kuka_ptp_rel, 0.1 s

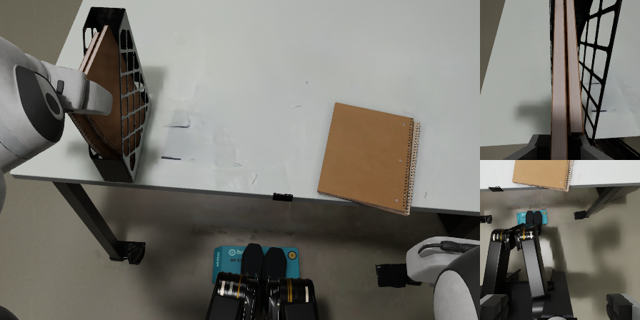R joints -1 -42 0 -150 0 109 44, 333 -256 319, 3 0 -100, 0 -100 0, 77. L joints -18 5 34 -124 -26 148 79, 595 409 247, 41 -7 -91, 0 -100 7, 12. Camera 137 26 887, 52 7 -85, 14 -99 0

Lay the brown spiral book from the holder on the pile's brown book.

L: PTP_REL {A1 -0.65, A2 -0.99, A3 0.18, A4 0.65, A5 4.43, A6 -0.42, A7 -3.93}
L: GRIP(0.0)
